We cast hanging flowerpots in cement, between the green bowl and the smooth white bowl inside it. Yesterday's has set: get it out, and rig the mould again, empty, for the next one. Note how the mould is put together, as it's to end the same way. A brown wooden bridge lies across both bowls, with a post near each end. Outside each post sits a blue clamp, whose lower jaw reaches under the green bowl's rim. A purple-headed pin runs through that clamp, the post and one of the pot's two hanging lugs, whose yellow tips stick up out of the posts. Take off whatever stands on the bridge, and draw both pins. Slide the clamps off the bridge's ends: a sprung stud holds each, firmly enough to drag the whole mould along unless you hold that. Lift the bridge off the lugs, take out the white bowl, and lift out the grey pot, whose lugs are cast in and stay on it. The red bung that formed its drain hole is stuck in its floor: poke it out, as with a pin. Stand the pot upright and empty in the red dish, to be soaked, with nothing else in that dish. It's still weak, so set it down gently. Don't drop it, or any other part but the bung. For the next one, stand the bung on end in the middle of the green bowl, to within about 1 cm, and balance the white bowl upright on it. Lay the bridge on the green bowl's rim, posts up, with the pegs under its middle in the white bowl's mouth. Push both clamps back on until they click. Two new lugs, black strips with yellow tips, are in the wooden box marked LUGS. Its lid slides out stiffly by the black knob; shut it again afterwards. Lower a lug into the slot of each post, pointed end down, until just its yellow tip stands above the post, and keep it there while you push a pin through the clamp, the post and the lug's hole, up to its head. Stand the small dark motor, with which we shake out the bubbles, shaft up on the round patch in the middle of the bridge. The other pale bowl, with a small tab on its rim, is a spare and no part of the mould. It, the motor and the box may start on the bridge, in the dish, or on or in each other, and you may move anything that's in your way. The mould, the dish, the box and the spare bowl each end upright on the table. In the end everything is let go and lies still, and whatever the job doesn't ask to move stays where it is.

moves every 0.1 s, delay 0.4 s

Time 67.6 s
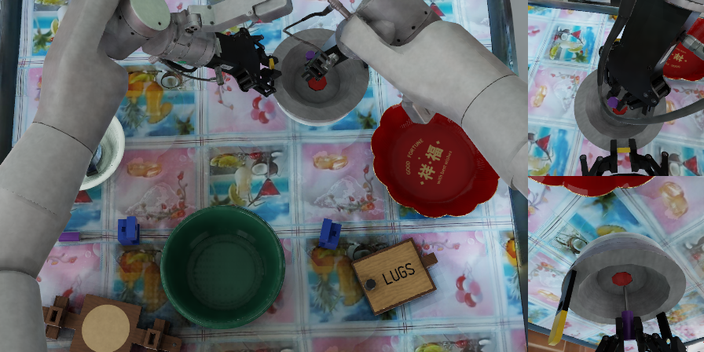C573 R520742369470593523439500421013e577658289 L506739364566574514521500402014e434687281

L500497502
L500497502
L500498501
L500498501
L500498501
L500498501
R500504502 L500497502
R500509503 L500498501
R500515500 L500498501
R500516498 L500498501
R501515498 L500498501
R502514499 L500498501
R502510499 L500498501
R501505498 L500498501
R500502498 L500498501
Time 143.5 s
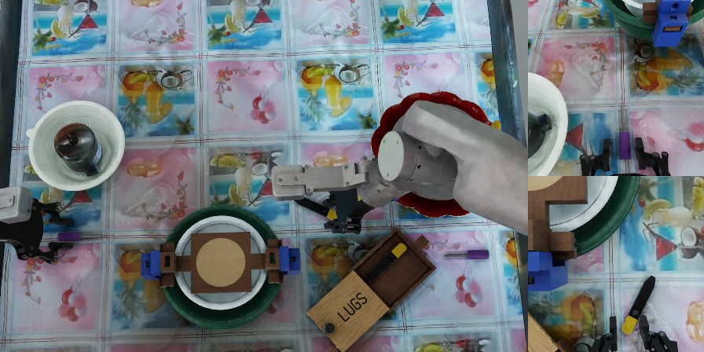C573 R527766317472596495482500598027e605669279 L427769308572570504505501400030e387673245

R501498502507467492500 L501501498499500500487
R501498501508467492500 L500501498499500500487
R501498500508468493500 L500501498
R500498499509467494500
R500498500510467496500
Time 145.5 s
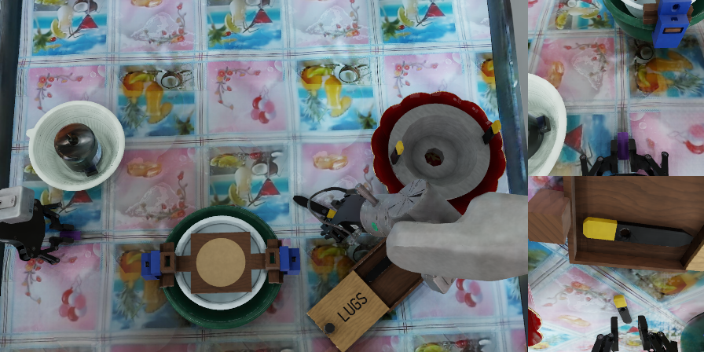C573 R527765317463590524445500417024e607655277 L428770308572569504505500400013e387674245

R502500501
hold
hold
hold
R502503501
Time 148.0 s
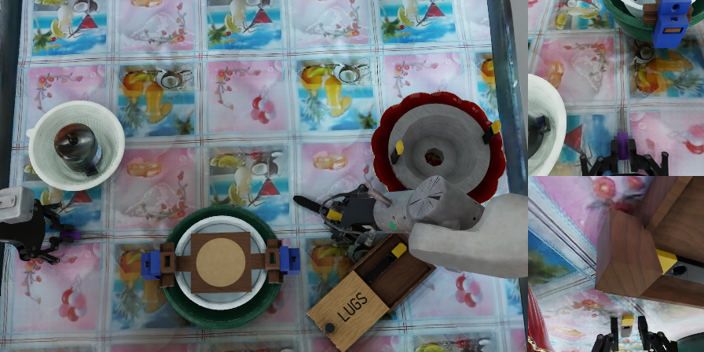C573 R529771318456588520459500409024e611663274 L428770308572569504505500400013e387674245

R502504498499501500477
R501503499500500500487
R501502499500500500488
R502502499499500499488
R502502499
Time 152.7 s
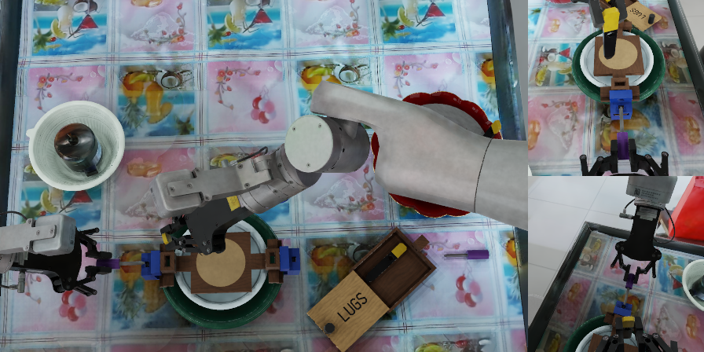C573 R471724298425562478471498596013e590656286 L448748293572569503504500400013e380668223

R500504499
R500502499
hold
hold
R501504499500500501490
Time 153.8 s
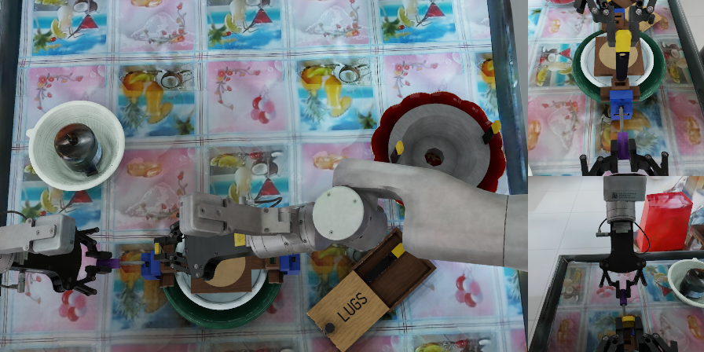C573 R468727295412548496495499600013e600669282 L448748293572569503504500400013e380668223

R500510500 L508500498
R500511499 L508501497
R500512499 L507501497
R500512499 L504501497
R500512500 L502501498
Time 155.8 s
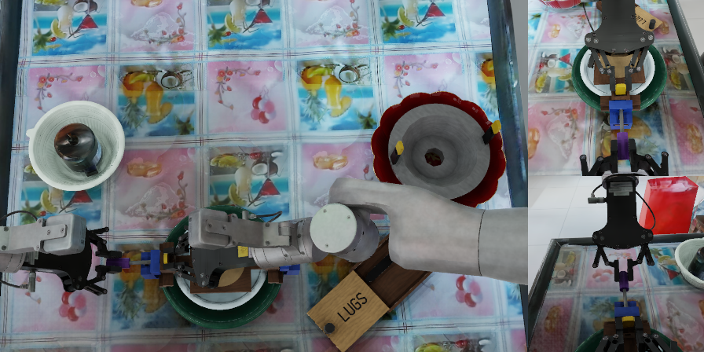C573 R469745295412548496496500600013e597679282 L451748293573568503504500400013e380667224

L509500500
L513500500
L515500500
L514500500
L512500500
L507500500
L503500500
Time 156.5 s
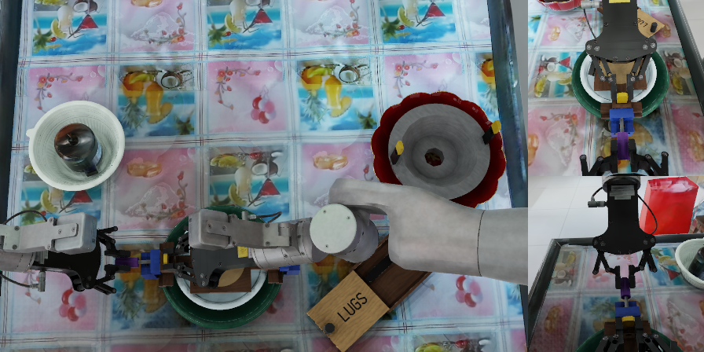C573 R469746295412548496496500600013e597680282 L456748294573568503505500400013e381667226

hold
hold
hold
hold
R500500500500500500514 L500500500500500500515
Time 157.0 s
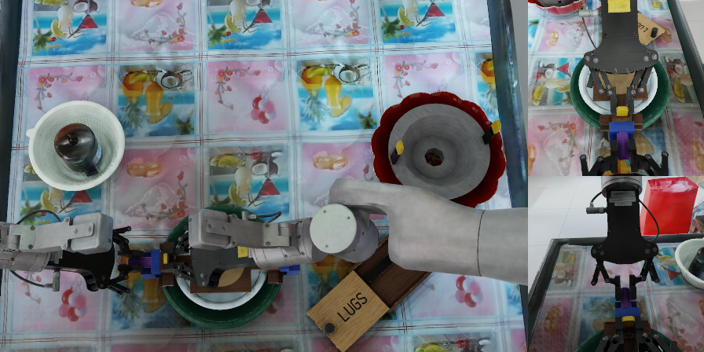C573 R469746295412548496496500600013e596680282 L459748294573568503504500400013e381667228

R500500500500500500512 L500500500500500500515
R500500500500500500509 L500500500500500500513
R501501502
R501501502
R501501502
R501500502
R501500502
R501501502
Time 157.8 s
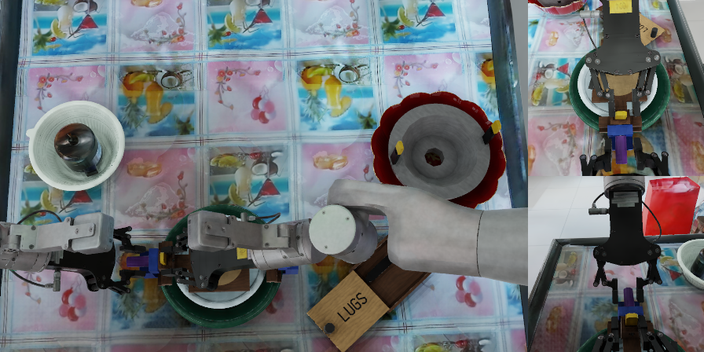C573 R468746294412547496495500600023e597680282 L459748294573568503504500400027e381667228

R506495502 L495495500
R511490502 L490491500
R521484503501499499500 L489486503501502502500
R526479502501497499500 L490484505501504503500
R539484505501493495500 L502484510502512508500
R550491505502489491500 L512486514502520513500
R560494509503488489500e527481482 L522484518505527515500
R564494510504487489500e526485480 L524485519506528517500
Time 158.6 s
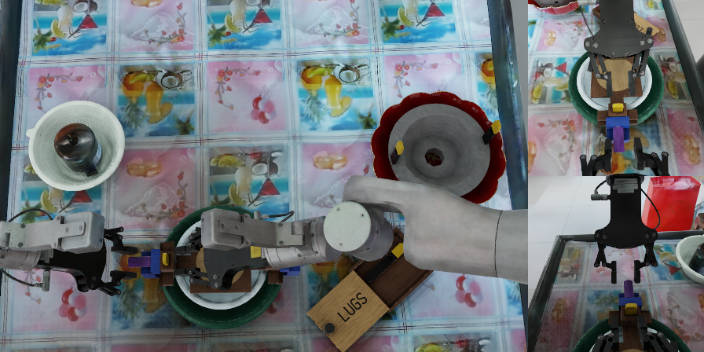C573 R476742294413549494493500600023e603675279 L456744293572570500501499400027e382665230

R565494511505487490500 L526488519508529517500
R564494510505486490500 L526491520509529516500
R563504509506485489500 L527495520510529514500
R561513509507485488500 L528497520512529514500
R555526506507485489500e505504495 L527499520513529513495e551470531
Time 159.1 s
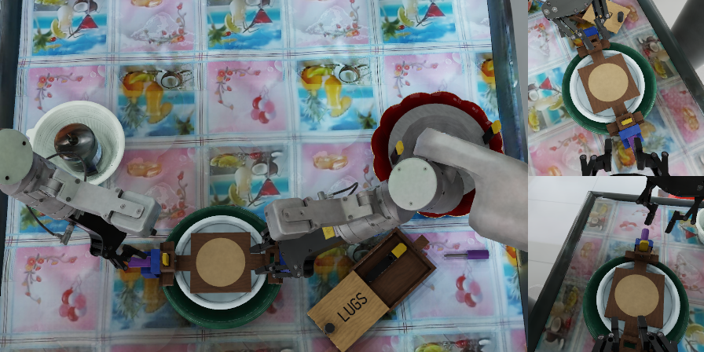C573 R503742295427564477471501596023e613667273 L463738299549585480463499407027e391658249

R550534506507485490500e502509498 L528498519514530511495e552468524
R540536502506487492500 L524499521516529511500
R533533501505488493500 L526499520516528509500
R520522500503492496500 L524499517515526506500
R511513500502495497500 L523499516514524504500e528483503
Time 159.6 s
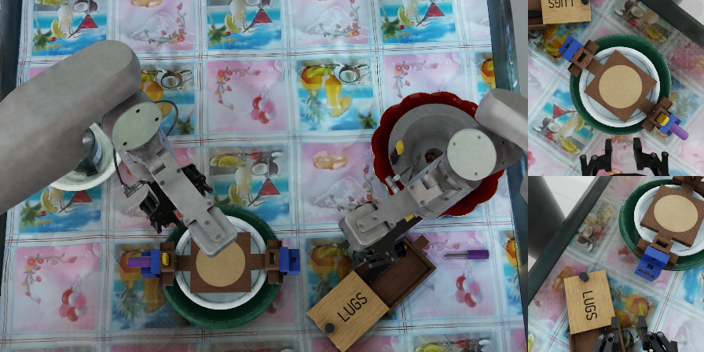C573 R535750298451581468445500584023e618663269 L477737309515597482421501439025e412647269

R503505500502497499500 L516499510509517503500e522484500
L507499506506510503500
R497498500 L502500504503504501500
R498497500 L501500500
R498497500
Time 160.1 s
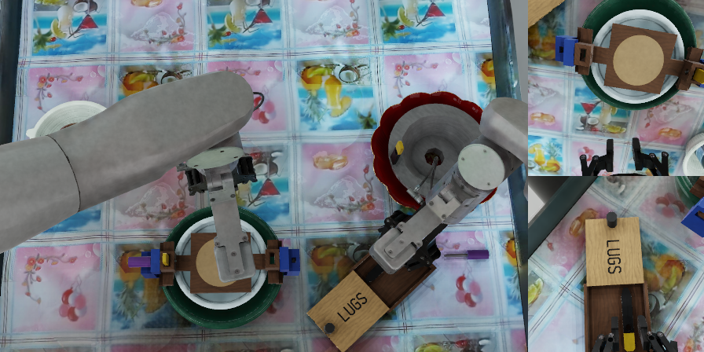C573 R549764299465588468433501574023e617666269 L489737319499600506401500483023e429638275

R498498500
R497498500
R497497501
R497497501
R497498500
R497498500
R498497501
R498497501
R497497500
R497497500
R497501500
R497505500
R497507500
R497506500
R497505500
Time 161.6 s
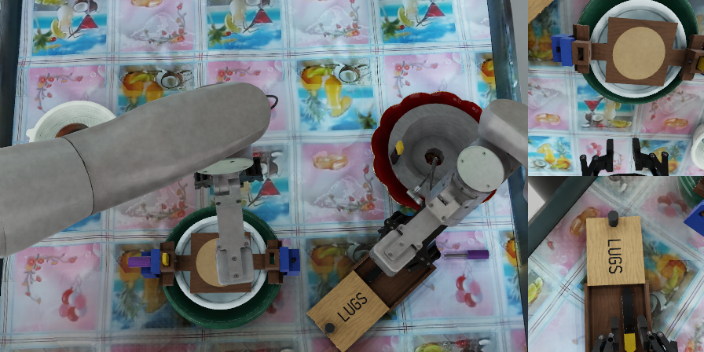C573 R549764299465588468433501574023e617666269 L490737319499600509401500486023e431637275

R497504500
R497501500
R498499501
R498498501
R497498501
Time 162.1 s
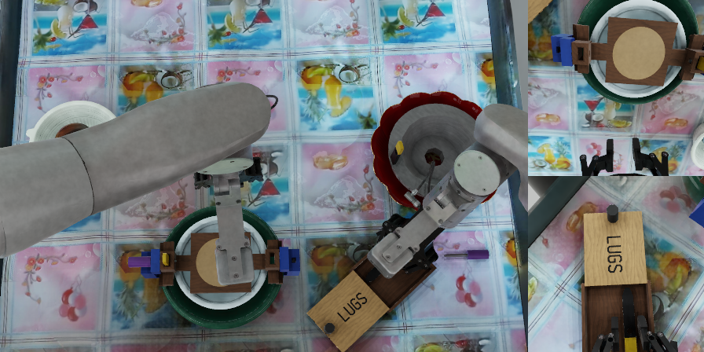C573 R549768299465588468433501574023e616667270 L490737319499600509401500486023e431637275

R497498500
R497498500
R497498501
R497498501
R497498500
R497497500
R497497500
R498498501
R498498501
R497499501
R496500502
R497502502
R497502501
R497502500
R497501500
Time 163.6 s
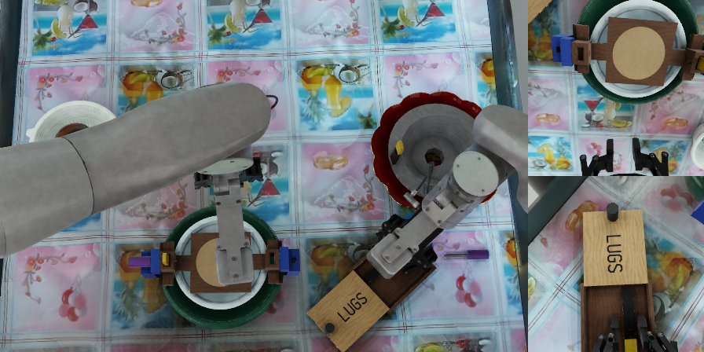C573 R549769299465588468433501574023e616668270 L490737319499600509401500486023e431637275

R497500500
R497500500
R497501500500499501477
R497501500500499501477
R497500500500500501487
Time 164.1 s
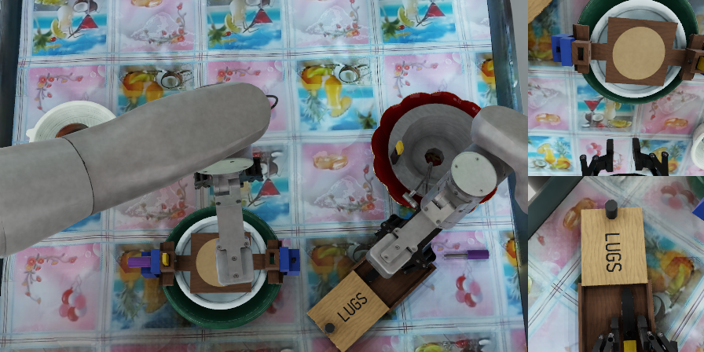C573 R548770299465588468433501574023e615668271 L490737319499600509401500486023e431637275

R497500500500500501488
R497500500500500501488
R497500500
R497500500
R497500500
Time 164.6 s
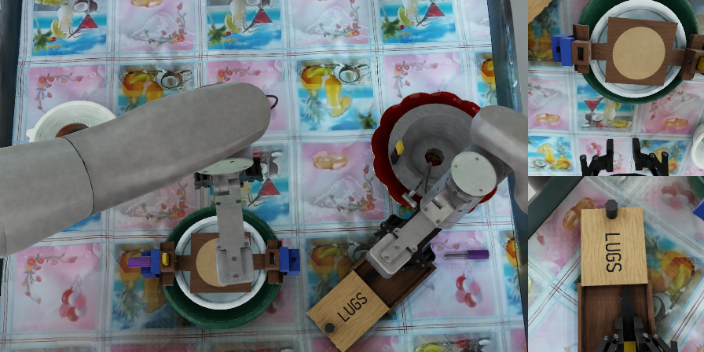C573 R548770299465588467433501574013e615668271 L490737319499600509401500486023e431637275

R497500500
R497500500
R497500500
R497500500
R497500500
R497500500
R497500500
R497494500
R497487500
R497477500
R497469503501501501490
R494474508502512501490
R492481511502521501490
R492489511501528501490
R490493513501532501490
R491495512500533501490
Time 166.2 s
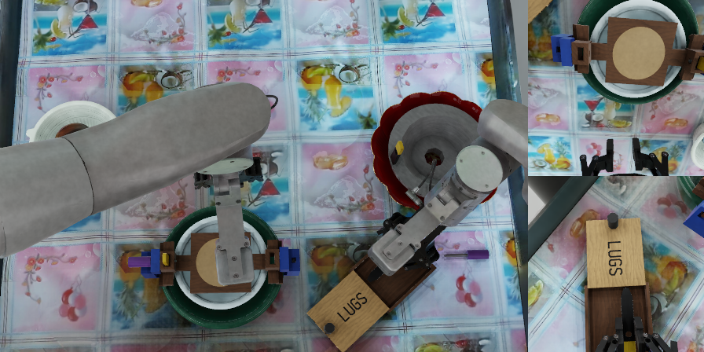C573 R548763299464588468436501577013e618666268 L490737319499600509401500486023e431637275

R490496510500532502490
R491496510501532501490
R490497510500532501490
R489497509500532502490e507517487
R490497509500532501490e504521489
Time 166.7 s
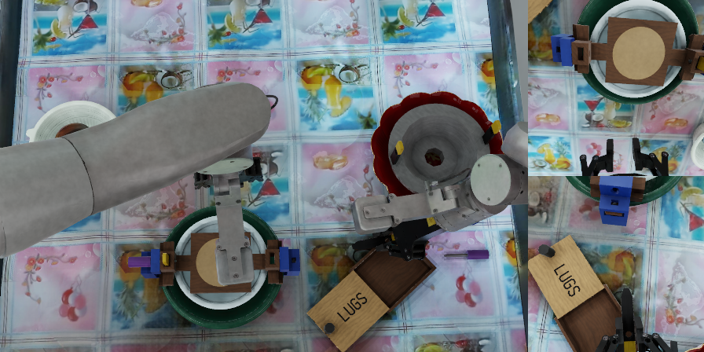C573 R544760306453588493487501599013e625665260 L490737319499600509401500486023e431637275

R490499506500532501490
R488500506500532501490
R487501506500532502490
R487502507500531502490
R487503508500531501490
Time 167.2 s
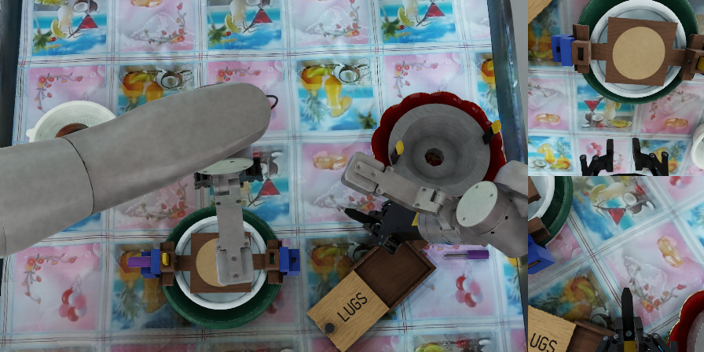C573 R542759314460588526554499584013e627673255 L490737319499600509401500486023e431637275

R486503508500532501490e478532517
R485504507500532502490e474534518
R486508506500532503490
R487508507500532502490
R487508507500532502490
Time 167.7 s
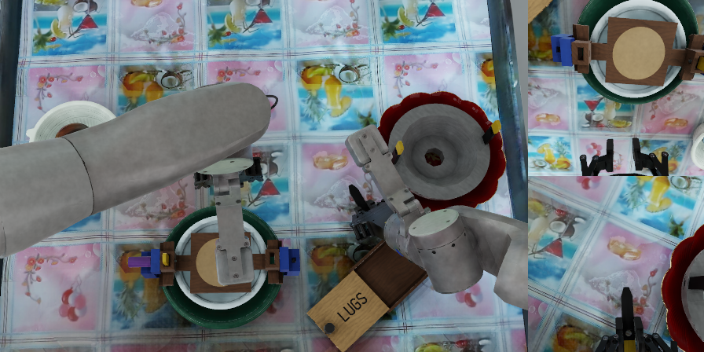C573 R540761318481588544590498543013e622682259 L490737319499600509401500486023e431637275

R486509506500525502490
R491505511502517500490e469472536
R495504511502508500490
R496505508
R498506503
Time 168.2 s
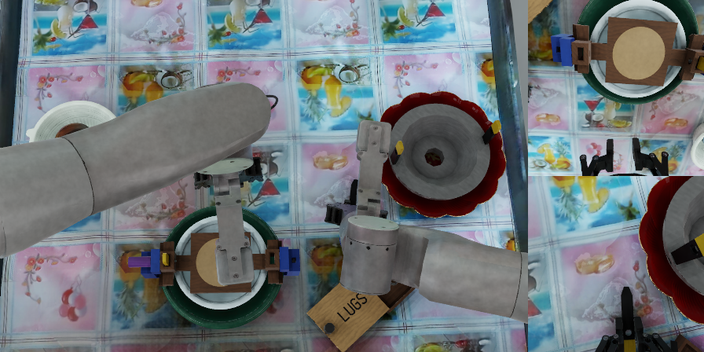C573 R536767320507589546599500484013e607693270 L490737319499600509401500486023e431637275

R497505501e494493506
R497502501e495491506
R498497503
R499498501501501500516
R499498501501501500516
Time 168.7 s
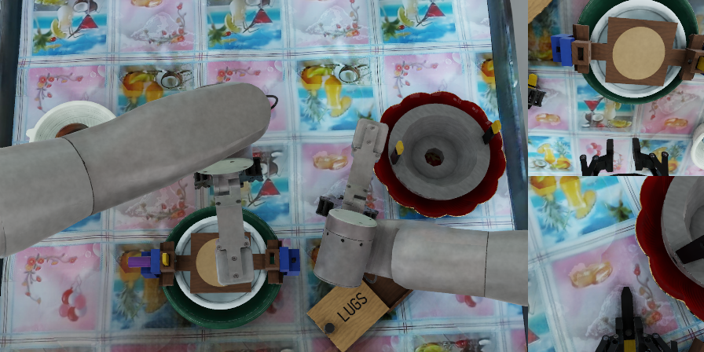C573 R535772323513588546596500473013e600687278 L490737319499600509401500486023e431637275

R498498501500500501513
R498499500
hold
hold
hold
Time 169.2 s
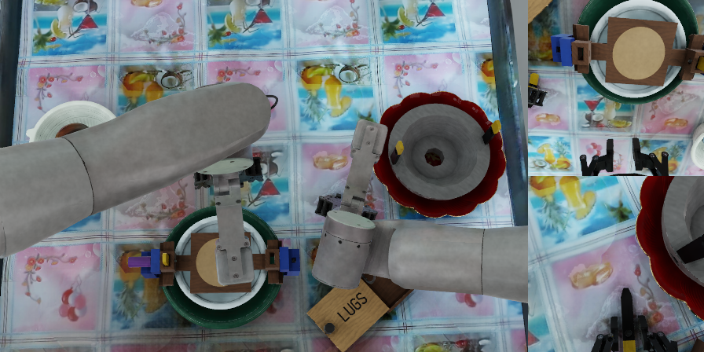C573 R535771323513587547596500473025e599685279 L490737319499600509401500486023e431637275

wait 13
R497493496
R496486492
R500479491502496500500
R504476492503491501500e516477497
R518477492504480500500e537467483 L505503500502502500500
R529474495506472500500 L510507499503503500500
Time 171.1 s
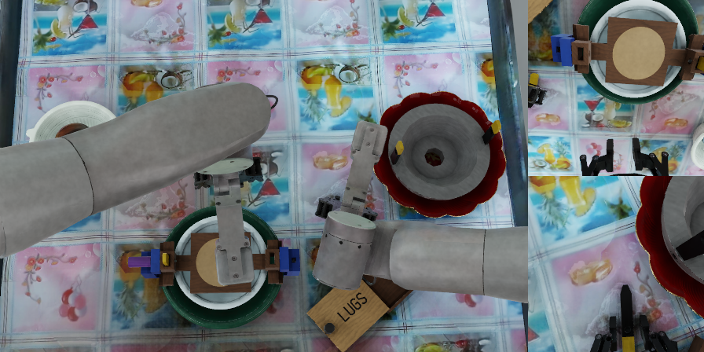C573 R535770321513588546596499474027e602683278 L490737319499600509401500486023e432637275

R540476493506469501500 L523516495506506501500
R543478492506468501500 L533523494508509501500
R547483491505469501500 L546532489510513500500
R547486492505470502500 L552536489513514500500
R549490492505471503500 L554539485513515500500
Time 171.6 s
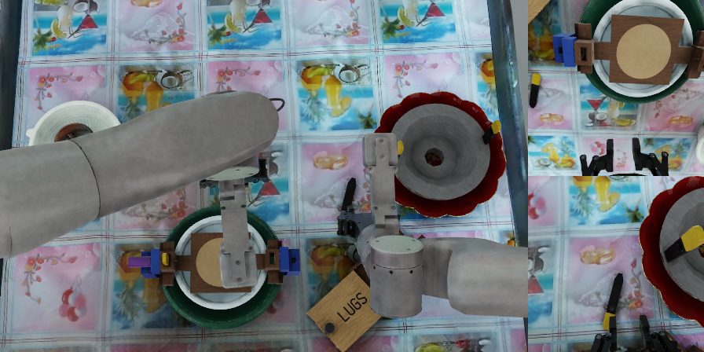C573 R541761317494585552600500510027e615673269 L493738320499599513401500489023e434637276

R551494493505469504500e515498433 L554540486513515499500e536541514
R552499492505467505500e508501454 L546535488511512498500e525546512
R554504488504464505500e503501475 L542532486507509497500
R556511485503462504500e500501499 L529521491505507498500
R555514487503462504500 L518514494504505499500e505527503
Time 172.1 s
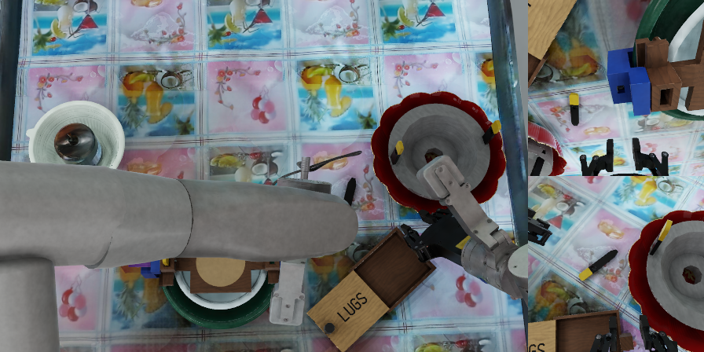C573 R559755311459580545575501566027e636664236 L517753318504593537401499512023e451644281

R546515493502469503500 L506507500e493526504
R534514495501472503500 L502505497
R522511498501481502500
R513508501501489501500 Le491513502
R504502500500494501500 Le491513502
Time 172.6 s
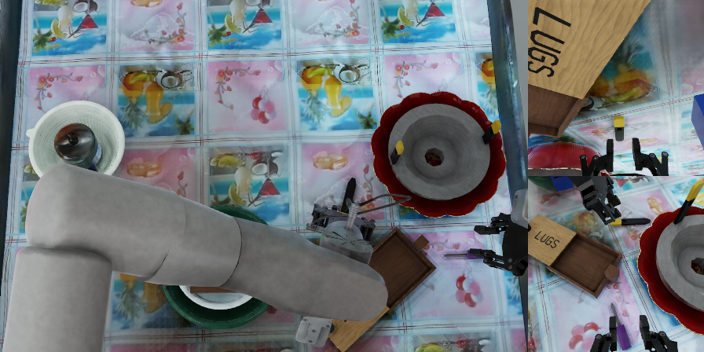C573 R582759305432572514521501598027e637665231 L533764315512587548404499527023e460660285

L499503499
R497498502
R497497502
R497497502
R497497502
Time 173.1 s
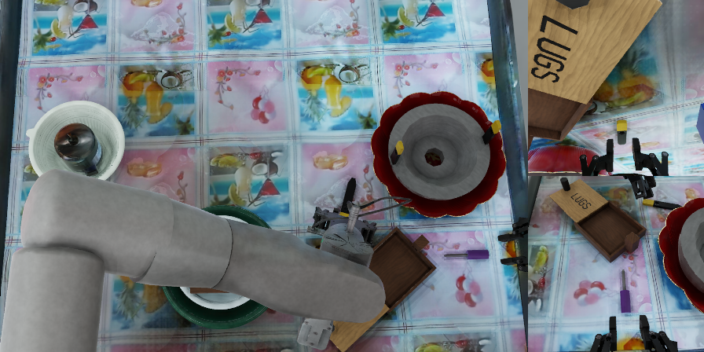C573 R592763303429570497496501600027e633667244 L533765315513587547404499527023e457665285

R497497502
R497497502
R497498502
R498498501
hold
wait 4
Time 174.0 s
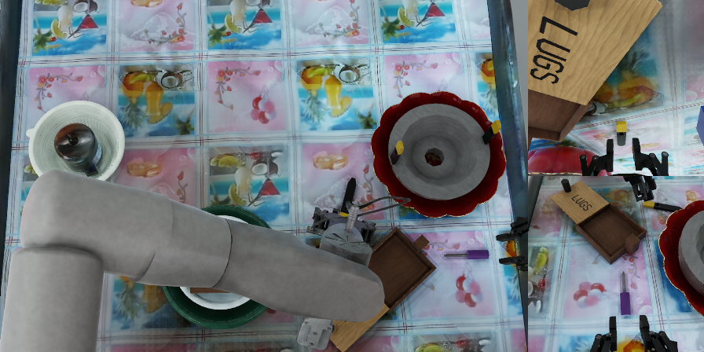C573 R591763303428570496495501600027e633667244 L533765315513587547404500526023e457666285

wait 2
R495505500 L500503501
R491509500 L501506502
R486514497 L501509500
R484517496 L501509498e495517500
R487514496 L500508498e493519500
R491510497 L500508497
R495507498 L500504499
R496506497
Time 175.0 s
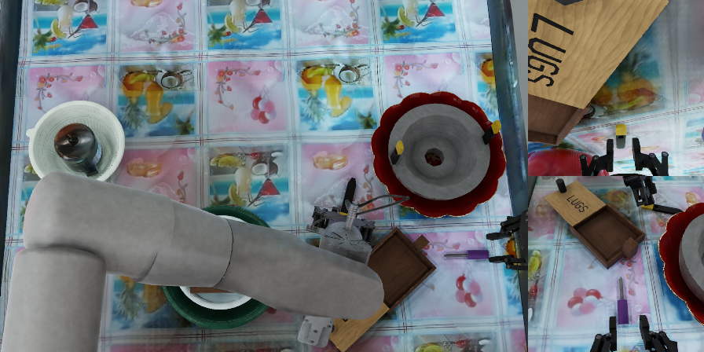C573 R587766304428570498496499600027e633668246 L533767316512587548403499526023e457668285

R498505498 Le497506500
R499503498 Le497506500
R499503499500500500472 L500502498
R499503499500500500472
R499503498499500500484
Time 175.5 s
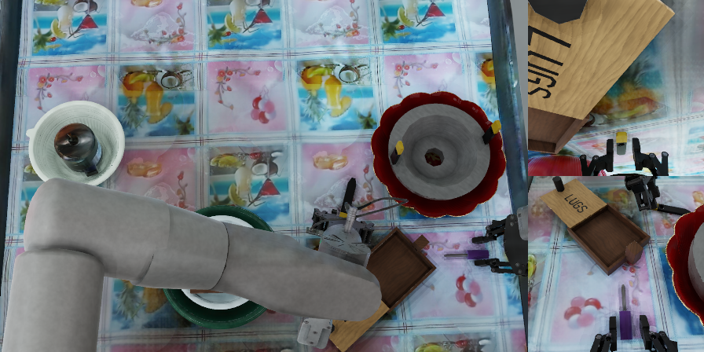C573 R583769303428569497495500600027e632669247 L533769315512587548403500526023e456672285

R500502498499500500488
R500503498499500499488
R500503498499500499488
R500502498
R501502498
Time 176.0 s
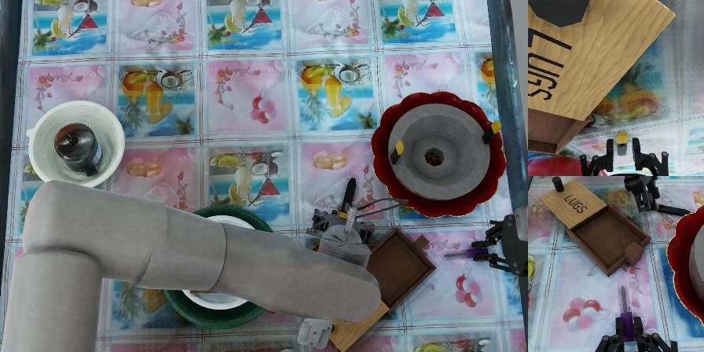C573 R583769303428569497495499600013e632670248 L533769315513587547403500526023e455674285

R501502498
R501503498
R501503498
R501502498
R501502498
R501502498
R501503498
R501503498
R501502498 L500501500
R501502498 L500503500
R501502498 L500504500
R501502498 L501504499e497510499
R501502498 L501503499e496511499
R501502498 L500503499
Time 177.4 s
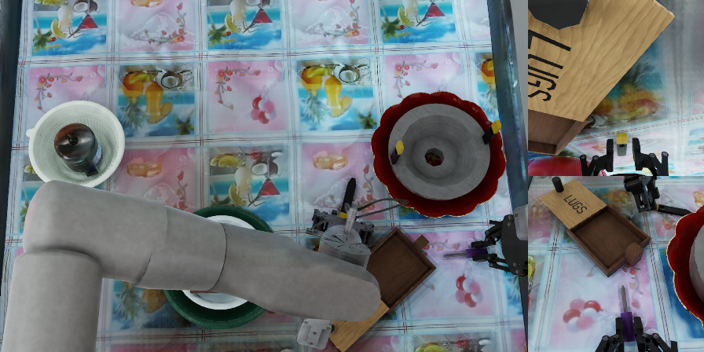C573 R583769303428569497496500600013e632670248 L533769315512587547403500526023e455674285

R501502498 L500502501
R501502498
R501502498
R501502498 L499502499499500500477
R501502498 L500503499499500500477
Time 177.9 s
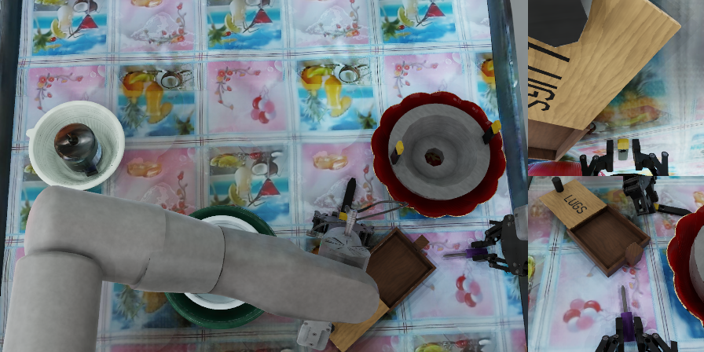C573 R583769303428569497495500600013e632670248 L533771315513587548404500526023e454677285

R501502498 L499502500499500500487
R501502498 L499502500499500500487
R501502498 L499502499499500500487
R501502498 L499502499
R501502498 L499502499
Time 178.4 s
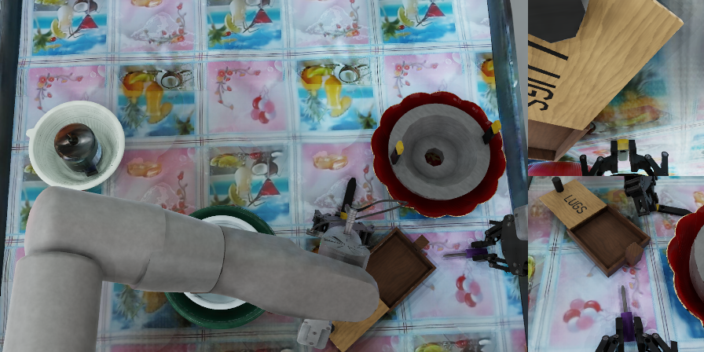C573 R583769303428569497495500600013e632670248 L533771315513587547404500527013e454677285

R501502498 L499502499
R501502498 L499502499
R501502498 L499502498
R501502498 L499502498
R501502498 L499502499
R501502498 L499502499
R501502498 L499502498
R501502498 L499502498
R501502498500500500514 L499502498
R501502498500500500509 L499502498
R501502498500500500506 L499502498
L499501499
L499501499
L499501499
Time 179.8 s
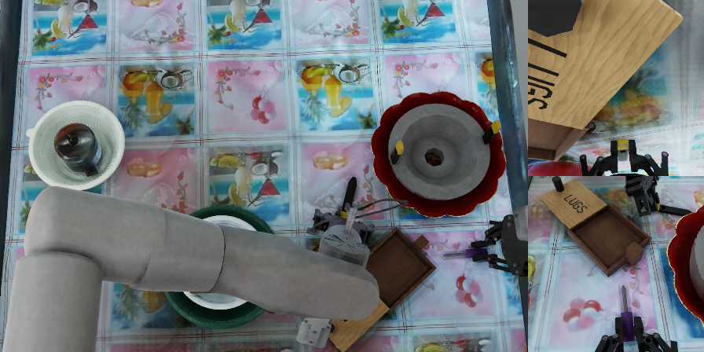C573 R583770303428570497495500600018e632670248 L533771316513587547404500527013e454677285

R500500501500497500500 L499501499
R501501501500494500500 L499501499
R500501502500496500500 L499501499
R499500502 L499501499
R499500501500500501478 L499501499
R498500501500500501478 L499501499
R498501501500500500488 L499501499
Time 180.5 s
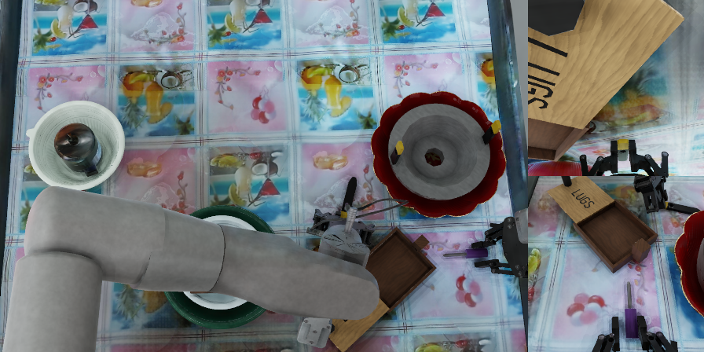C573 R584770302429570493491500600022e631670249 L533771316513587547404500527013e454677285

R498500501500500500488 L499501499
R499500501500500500488 L499501499
L499501499
L499501499
L499501499
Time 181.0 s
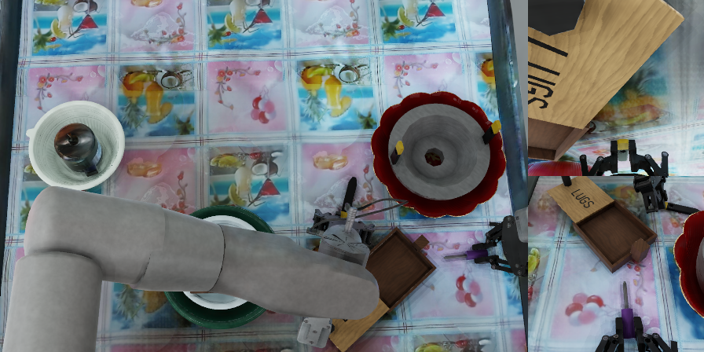C573 R583771303428569493490500600013e630671250 L533771316513587547404500527013e454677285

L499501499
L499501499
L499501499
L499501499
L499501499
L499501499
L499501499
L499495499
L499489499
L500475500499498500490
L501464502499496500490
L500460501492488501490
L498462499485480502490
L500461502482476500490
L500462501481475499490e509480500
R499493499 L498463502481474497490e506469499
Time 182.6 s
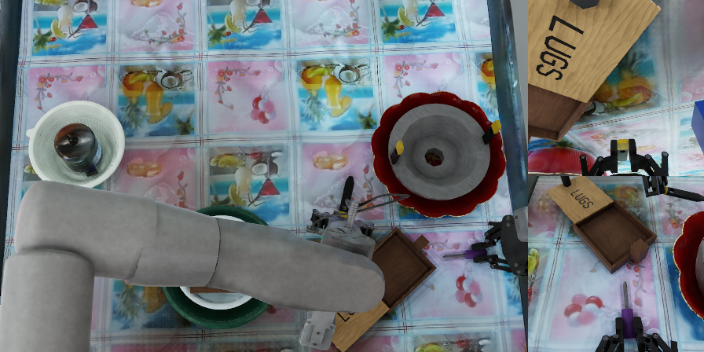C573 R583771303428569493490500600013e630671250 L531763313508591542402499520013e453673285

R499486499 L497462505483474496490
R488472500 L494464506484474494490
R476462501501501500490 L492466504484474493490
R460455500502502501490 L489468504484473491490e478480497
R452453498502502501490 L489470504484473490490
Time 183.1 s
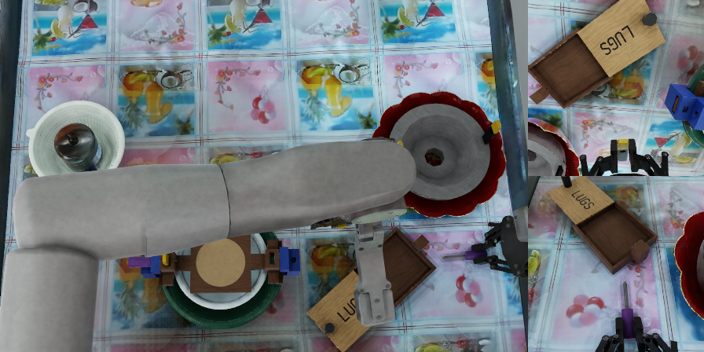C573 R583770302429570492490501600013e631670249 L529747309498600504403499477013e455664285

R442464497502501502490 L486473502485474488490
R436476497502501502490 L487475498486474485490
R433489493501501501490 L483481493487474484490e441501487
R431494492e494509517 L481485490488474483490e436504480
R437496490500500501490e492512520 L473493489491475483490
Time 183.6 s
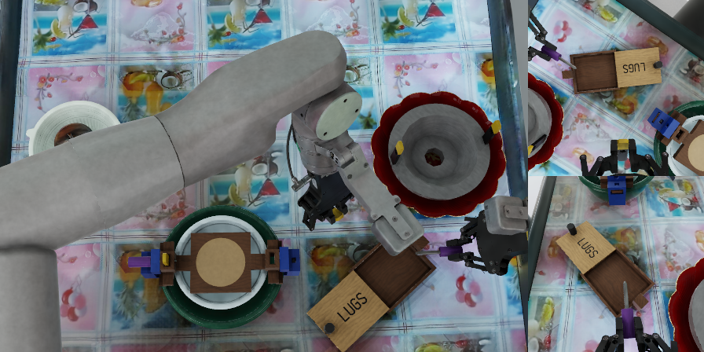C573 R567753301429570495495502600013e634665241 L526731307520595475424499435013e444656283

R442500488 L471498485492475481490
R460502491 L470500482493475480490
R474502495 L471500481494475480490
R489502498 L475501483496478482490
R495500498 L479502485498482485490
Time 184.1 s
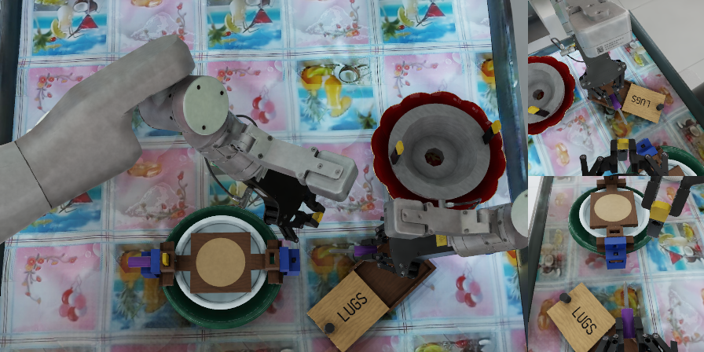C573 R535749299429570499499500600013e632666247 L518723303561575476463501407013e414661273

R499498500 L487504490500490492490
R499498500 L493508494500496497490
R499498500 L499504498
R499498500 L499502499
R499498500
